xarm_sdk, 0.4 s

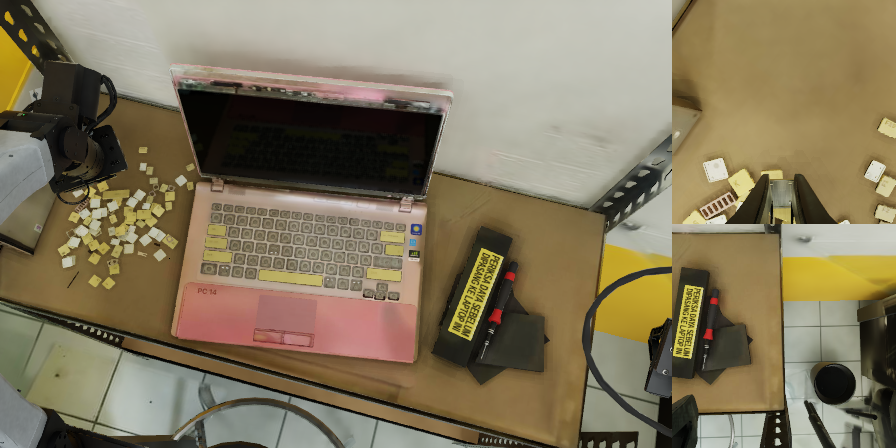R 280 -356 311, 47 -2 -88, 0 -100 2, 98. L 394 404 50, 23 25 -94, 62 -78 -5, 13. Camera 123 -36 895, 31 8 -95, 25 -97 0
right.set_servo_cartesian([280.3, -355.5, 311.0, 178.6, -28.0, 0.9])
right.set_gripper_position(849)
left.set_servo_cartesian([393.7, 403.8, 50.1, -176.7, -19.8, 37.3])
left.set_gripper_position(109)

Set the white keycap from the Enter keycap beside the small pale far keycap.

right.set_servo_cartesian([280.3, -355.5, 311.1, 178.6, -28.0, 0.9])
right.set_gripper_position(850)
left.set_servo_cartesian([426.3, 402.9, 41.9, -179.6, -15.3, 30.8])
left.set_gripper_position(71)
